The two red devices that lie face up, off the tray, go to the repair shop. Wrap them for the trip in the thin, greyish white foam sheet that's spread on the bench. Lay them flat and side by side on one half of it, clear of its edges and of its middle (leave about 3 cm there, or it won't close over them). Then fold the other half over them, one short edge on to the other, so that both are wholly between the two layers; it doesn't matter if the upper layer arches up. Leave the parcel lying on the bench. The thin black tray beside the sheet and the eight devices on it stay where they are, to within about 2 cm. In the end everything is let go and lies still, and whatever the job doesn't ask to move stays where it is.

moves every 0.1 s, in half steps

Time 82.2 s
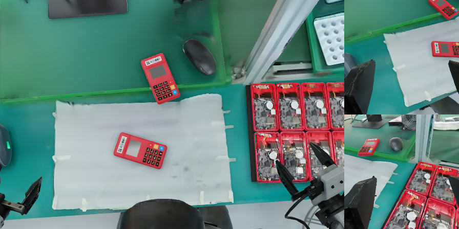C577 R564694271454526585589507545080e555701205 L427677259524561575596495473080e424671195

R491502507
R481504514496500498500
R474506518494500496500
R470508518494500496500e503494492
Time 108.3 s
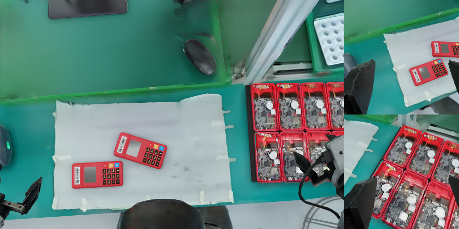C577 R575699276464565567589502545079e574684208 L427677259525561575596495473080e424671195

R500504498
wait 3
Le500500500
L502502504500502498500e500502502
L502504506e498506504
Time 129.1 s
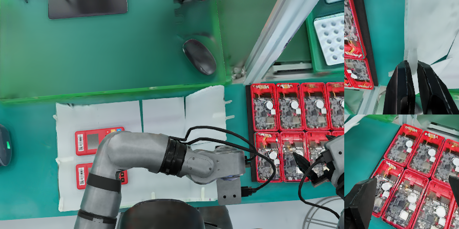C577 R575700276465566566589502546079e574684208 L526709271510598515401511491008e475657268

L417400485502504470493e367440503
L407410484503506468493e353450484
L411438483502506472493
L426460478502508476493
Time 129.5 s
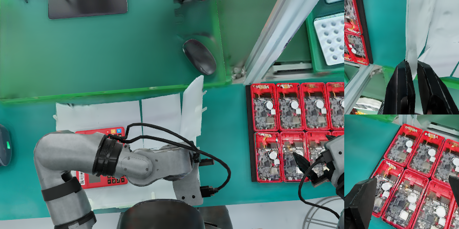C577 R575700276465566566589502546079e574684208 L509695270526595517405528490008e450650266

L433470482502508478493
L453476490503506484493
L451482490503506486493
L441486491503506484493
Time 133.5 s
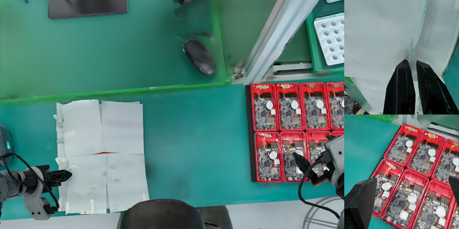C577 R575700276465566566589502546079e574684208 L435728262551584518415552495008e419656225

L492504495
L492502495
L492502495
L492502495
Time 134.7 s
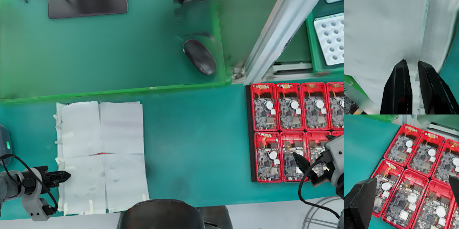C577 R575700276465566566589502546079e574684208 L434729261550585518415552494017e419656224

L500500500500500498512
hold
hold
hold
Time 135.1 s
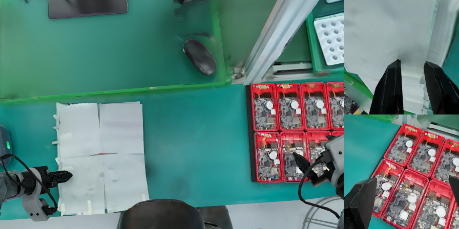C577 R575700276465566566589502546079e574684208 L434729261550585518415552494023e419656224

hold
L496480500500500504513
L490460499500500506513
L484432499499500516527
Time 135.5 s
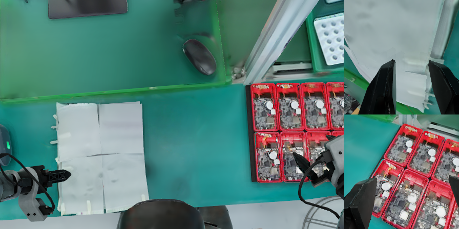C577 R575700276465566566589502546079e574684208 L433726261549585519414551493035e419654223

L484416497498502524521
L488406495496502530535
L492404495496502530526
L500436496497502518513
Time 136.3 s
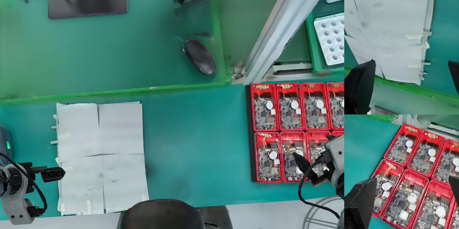C577 R575700276465566566589502546079e574684208 L429707261530594516405532493079e421651216

L504494504
L502496502
hold
hold
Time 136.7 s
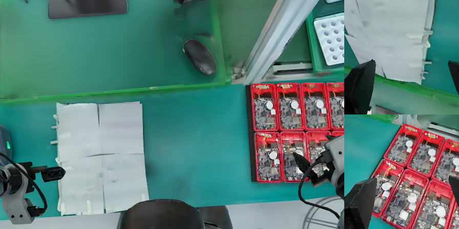C577 R575700276465566566589502546079e574684208 L430707261530594516405532493079e421651216

hold
hold
hold
hold
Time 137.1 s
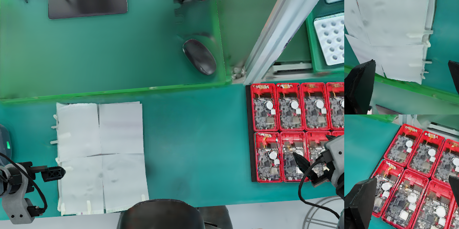C577 R575700276465566566589502546079e574684208 L430706261531594517405532493079e421651216

hold
hold
hold
hold
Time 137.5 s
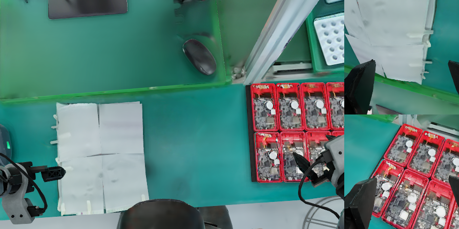C577 R575700276465566566589502546079e574684208 L430706261531594517406532493079e421651216

hold
hold
hold
hold
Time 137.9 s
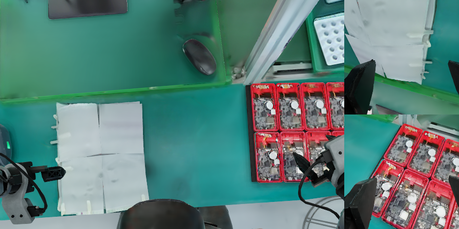C577 R575700276465566566589502546079e574684208 L430706261531594517406532493079e421651216

done
